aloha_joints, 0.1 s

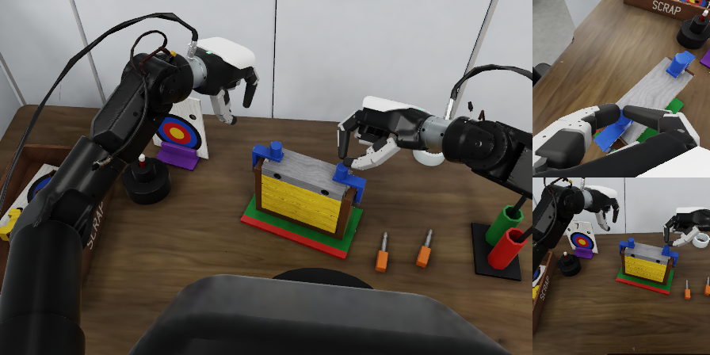R joints -78 -49 86 6 42 9 8, 507 -87 205, -30 67 -68, 91 40 -1, 3, tips -5 132 176, -4 153 173, -14 122 115, -33 124 111, -52 128 109. L joints -56 25 -27 25 35 2 -50, 605 89 214, -4 -20 -98, 85 -52 7, 30, tips 10 118 180, 8 166 176, 17 123 114, 36 124 110, 55 128 108. Camera -3 21 815, 61 2 -79, 4 -100 0
[-0.980, 0.430, -0.469, 0.441, 0.613, 0.042, -0.866, 0.28, 0.010, 0.118, 0.180, 0.008, 0.166, 0.176, 0.017, 0.123, 0.114, 0.036, 0.124, 0.110, 0.055, 0.128, 0.108, -1.367, -0.848, 1.501, 0.099, 0.730, 0.154, 0.142, 0.02, -0.005, 0.132, 0.176, -0.004, 0.153, 0.173, -0.014, 0.122, 0.115, -0.033, 0.124, 0.111, -0.052, 0.128, 0.109]

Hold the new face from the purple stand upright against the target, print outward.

[-0.972, 0.467, -0.467, 0.533, 0.620, -0.020, -0.782, 0.35, 0.010, 0.119, 0.180, 0.008, 0.166, 0.176, 0.017, 0.123, 0.114, 0.036, 0.124, 0.110, 0.055, 0.128, 0.108, -1.367, -0.854, 1.499, 0.095, 0.734, 0.153, 0.134, 0.02, -0.005, 0.132, 0.176, -0.004, 0.153, 0.173, -0.014, 0.122, 0.115, -0.033, 0.124, 0.111, -0.052, 0.128, 0.109]
